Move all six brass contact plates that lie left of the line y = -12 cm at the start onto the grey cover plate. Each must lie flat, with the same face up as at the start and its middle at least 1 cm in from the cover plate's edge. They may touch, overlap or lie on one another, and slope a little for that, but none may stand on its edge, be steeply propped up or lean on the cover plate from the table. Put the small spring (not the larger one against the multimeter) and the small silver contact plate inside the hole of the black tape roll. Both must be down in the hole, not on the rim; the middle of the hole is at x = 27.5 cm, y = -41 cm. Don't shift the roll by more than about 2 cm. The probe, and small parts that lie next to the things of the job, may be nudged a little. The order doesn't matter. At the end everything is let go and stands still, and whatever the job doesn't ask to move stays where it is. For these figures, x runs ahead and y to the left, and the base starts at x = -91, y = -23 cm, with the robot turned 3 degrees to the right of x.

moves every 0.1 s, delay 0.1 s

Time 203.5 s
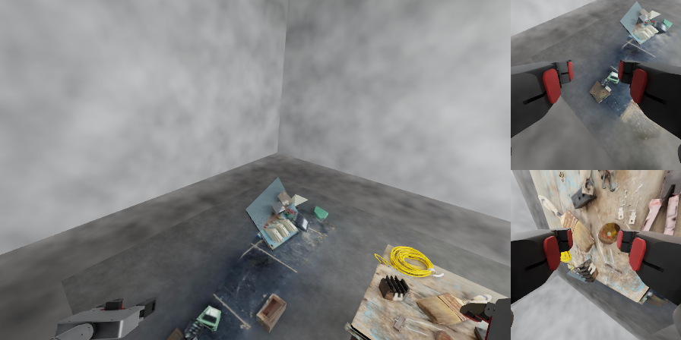C523 R673681358526581553443557441106e654619237 L392706395496567574600503503106e397638244 E500523

R507511495
R507510495
R508510494
R508511494
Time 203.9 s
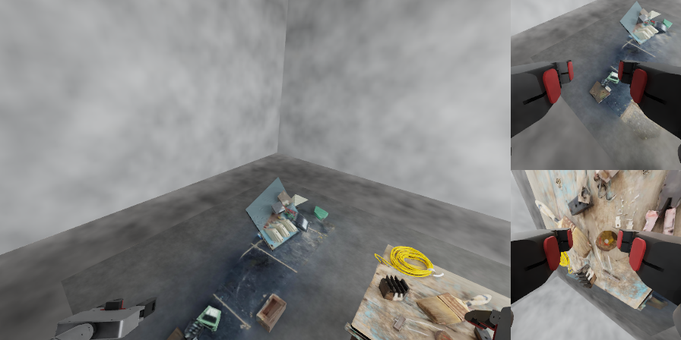C523 R677686356526581553444557441106e654619232 L392706395496567574600503503106e397638244 E500523

R504506497
R500504499
R500505500
R499506498
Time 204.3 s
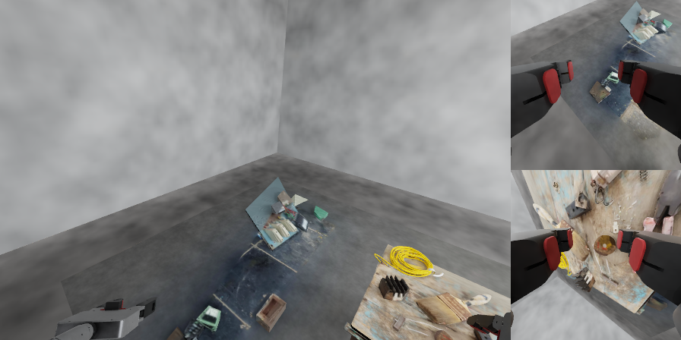C523 R678689355526581553444557441106e653619230 L392706395496567574600503503106e397638244 E500523

R497506496
R493504501
R490502507
R489500509
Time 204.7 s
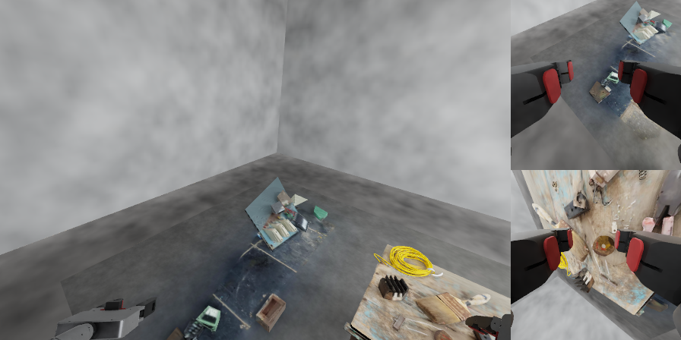C523 R677689355527580553444558441106e652620230 L392706395496567574600503503106e397638244 E500523

R489500509
R489501509
R494501505
R493500505
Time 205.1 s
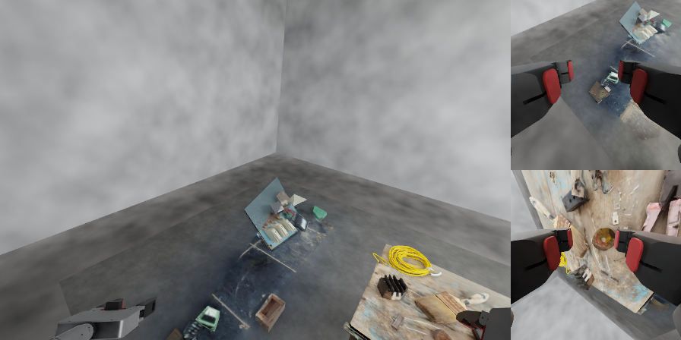C523 R673689359527580554444558441106e650622235 L392706395496567574600503503106e397638244 E500523

R491500507
R489501509
R490500510
R490500509
